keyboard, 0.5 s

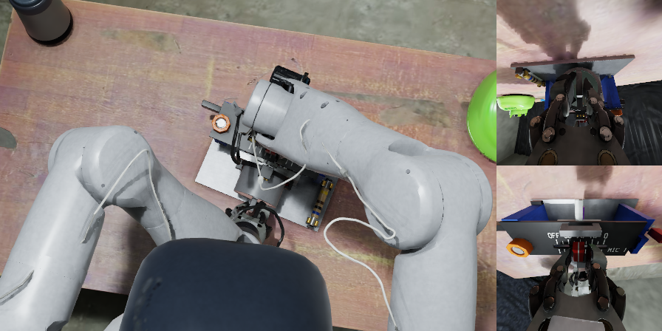R 47 1158 219, -1 100 0, 92 1 -38, 27. L 4 1233 103, 12 87 48, -92 -8 37, 12. Camera 1303, 0 99 15, 100 0 0

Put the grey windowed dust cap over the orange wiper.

R> x1 L> a1 f1 s1 z15
